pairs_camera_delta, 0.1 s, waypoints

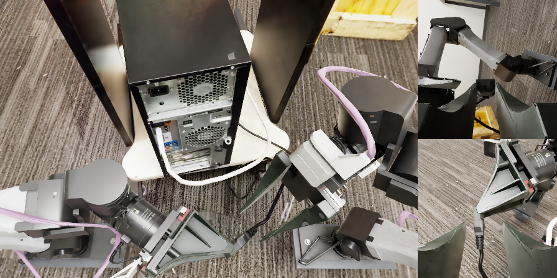R 66 114 404, -82 55 -14, -57 -76 32, 44. L 18 164 426, 82 56 -13, -22 52 82, 22. Camera 895, 1 -43 -90

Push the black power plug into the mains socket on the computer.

R: position x=+0 y=+5 z=+0 rotation rx=-1.2 ry=-0.1 rz=-2.0 grip=+1 | L: position x=-6 y=+4 z=-4 rotation rx=-0.6 ry=+1.3 rz=+1.4 grip=-22
